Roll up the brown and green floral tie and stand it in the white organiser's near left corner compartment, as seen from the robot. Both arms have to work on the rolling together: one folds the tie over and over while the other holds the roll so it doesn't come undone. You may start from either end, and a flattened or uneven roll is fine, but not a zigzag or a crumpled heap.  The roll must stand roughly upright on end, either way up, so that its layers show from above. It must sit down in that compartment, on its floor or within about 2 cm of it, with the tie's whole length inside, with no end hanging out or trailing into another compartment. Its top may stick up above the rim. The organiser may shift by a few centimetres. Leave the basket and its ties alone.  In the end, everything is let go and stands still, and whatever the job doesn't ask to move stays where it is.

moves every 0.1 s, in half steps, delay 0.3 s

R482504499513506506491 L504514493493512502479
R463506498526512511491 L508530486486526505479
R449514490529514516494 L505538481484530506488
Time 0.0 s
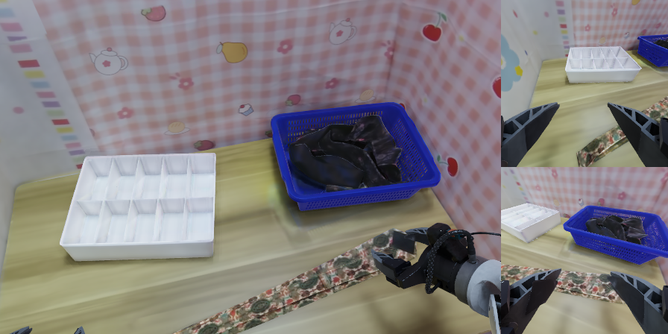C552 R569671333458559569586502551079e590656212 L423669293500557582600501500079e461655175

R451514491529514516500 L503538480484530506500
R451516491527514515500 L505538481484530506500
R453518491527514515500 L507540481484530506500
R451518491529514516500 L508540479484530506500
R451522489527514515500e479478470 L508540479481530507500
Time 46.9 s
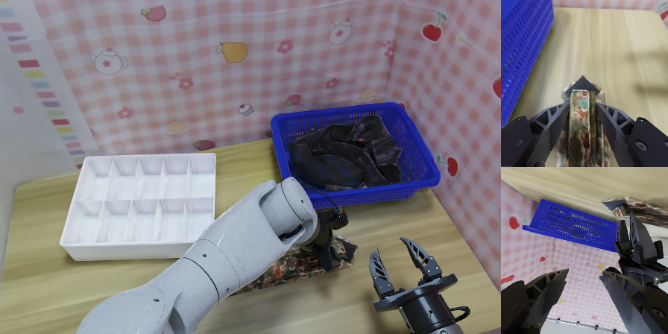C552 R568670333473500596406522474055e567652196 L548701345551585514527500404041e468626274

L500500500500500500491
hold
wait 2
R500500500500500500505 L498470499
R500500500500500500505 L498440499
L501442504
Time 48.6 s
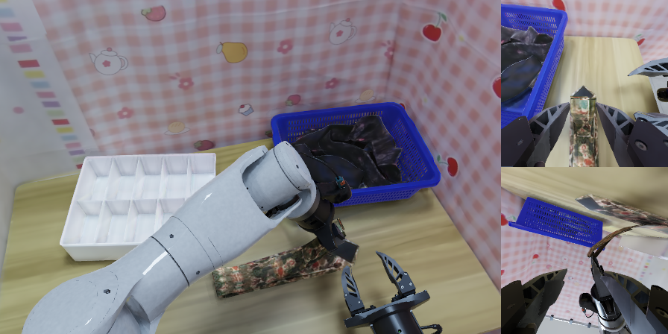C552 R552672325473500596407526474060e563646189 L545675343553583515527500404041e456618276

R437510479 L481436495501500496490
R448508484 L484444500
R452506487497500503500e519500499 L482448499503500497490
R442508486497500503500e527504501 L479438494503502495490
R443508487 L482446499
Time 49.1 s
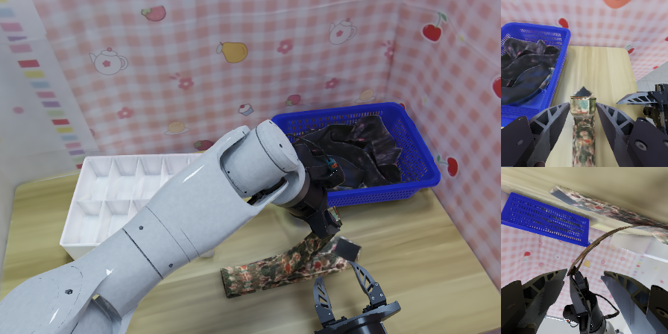C552 R539673321473500596407525474060e565644187 L540661343556581516528500404041e449614275

R475504493e526506505 L491474502e487480501
Re539508508 L500494500e496488501
R496500499e543508509 L497500503e498494501
R473500501 L490474499
R473500499e513510512 L490474499e488486499
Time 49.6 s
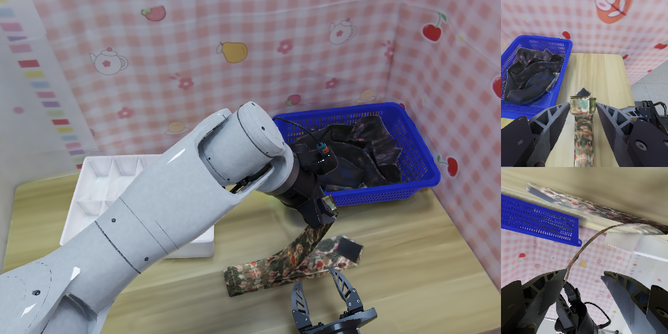C552 R532674319473501596406523474060e569644187 L537652341558580516526500404041e445610275

R485500500e525508513 L495482503e492492498
Re536508514 Le498498499
R496500499e536508514 Le498500499
R478502498 L492478498501500498490
R478502498e509508513 L492480498e488488497
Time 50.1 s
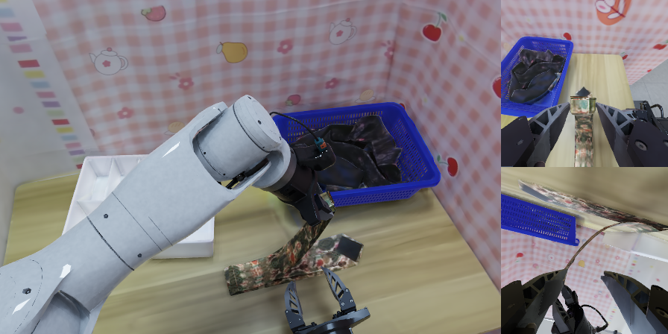C552 R529674320473500596406523474060e575646190 L536649341558580516527500404041e443608274

R490500499e523508514 L495486503e492490498
Re537508518 Le498498499
R482500499 L494484500501500498490
R482500499e514510516 L494484498e490490497
R487502501499500502500 L496486501
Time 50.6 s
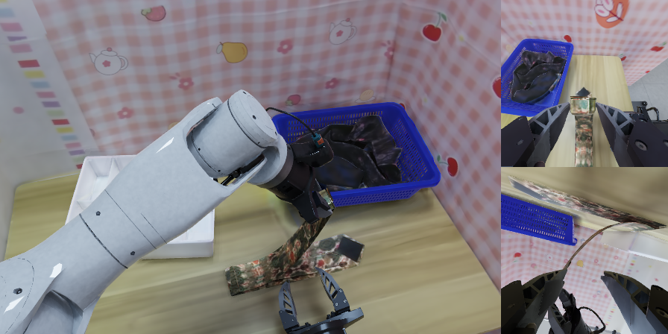C552 R526675319473501596406523474060e579648192 L535647341559579516527500404041e442607274

R496502501e519506513 L498494501e496492499
Re528506518 Le498494499
R489502503
R489502503e516510519 Le498496499
R496500501e523508521 Le498496499
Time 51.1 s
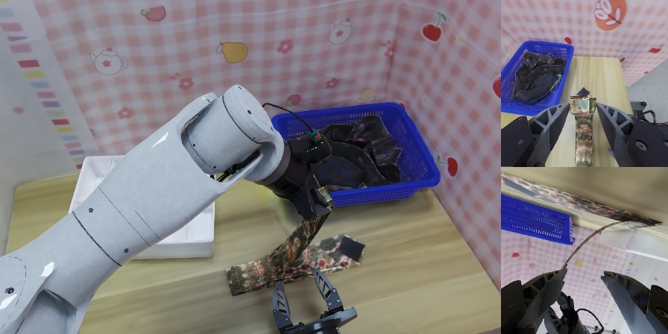C552 R523674320473500596406522474060e582650196 L534644341560579516527500404041e441605274

R491502502
R489502501e512508518 Le498494499
R489502503
R493502502e516508519 Le498494499
Re525506523 Le498496499
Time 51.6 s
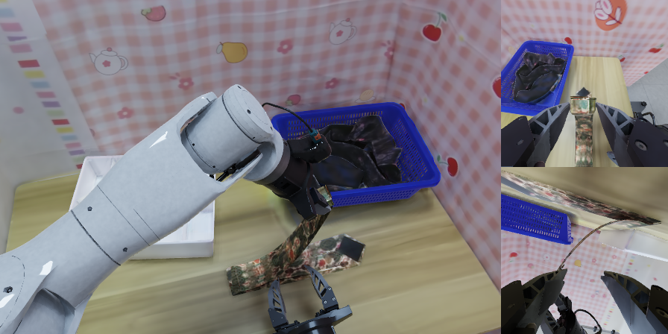C552 R521674321473500596406522474060e586652199 L534644341560579516527500404041e441604274

R493502502
R494502500e512506516 Le498494499
R494502500
R496504501e511504513 Le498492499
R496502501
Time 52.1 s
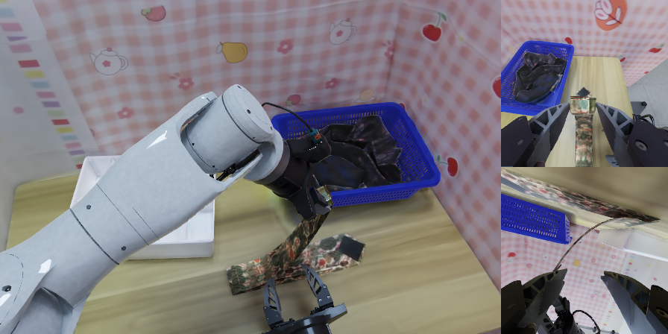C552 R519674321473500596406522474060e588653203 L534644341560579516527500404041e441603274

Re511504513 Le498492499
R496504501
R498504501e514504518 Le498492499
R498504501
Re513504514 Le498490499
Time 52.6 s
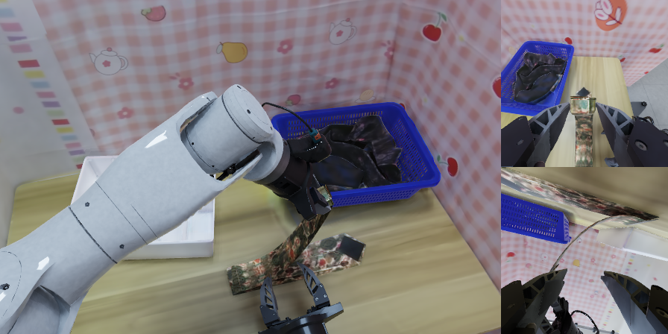C552 R517674322473500596406522473060e589654205 L534644341560579516527500404041e440602274

R496502501
R498504499e514504518 Le498492499
R498504501
R498504499
hold
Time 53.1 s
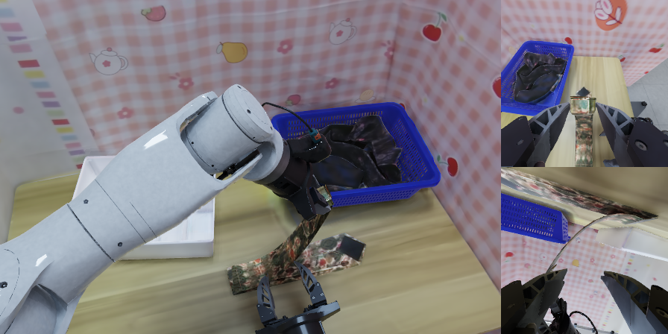C552 R516674322473500596406522474060e590655207 L534644341560579516527500404041e440601274

R502504499
R502504499
R502504499
hold
hold
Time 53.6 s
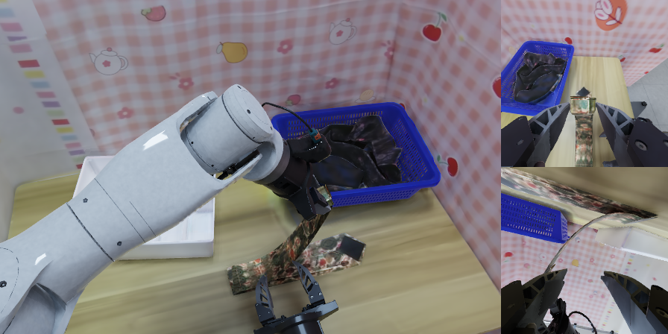C552 R516674322473500596406522473060e590656209 L534644341560579516527500404041e440600274

hold
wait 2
R492500529 L498496499
R484500558 L498492499
R486492560e448522517 L498492499
R484492560e439520513 L493492496
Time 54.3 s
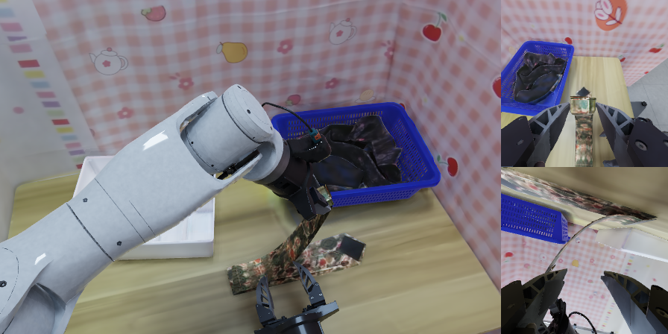C552 R515676324472501596407523473060e589657210 L534644341560579516527500404041e440600274

R486498567 L489492495e485476494
R488496561 L490492497e487472494
R494494531e462506504 L466500495
R498498508e465500484 L446502486
R504502501 L436508483
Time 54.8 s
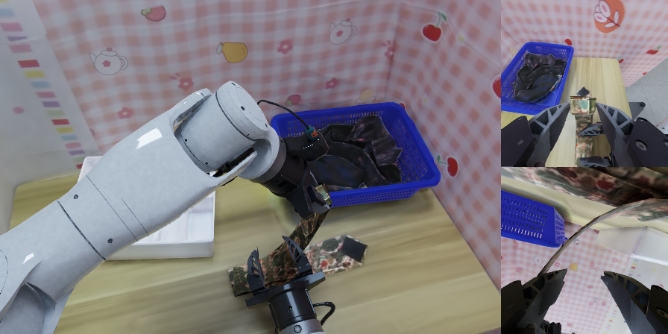C552 R511675339473501596406523473060e580661215 L533642340560578516527500404041e437598272

R502502499 L441510482
R501500498 L452530485
Re479496484 L464548488
Re476496483 L482558491
R504500501 L491552494e493510494
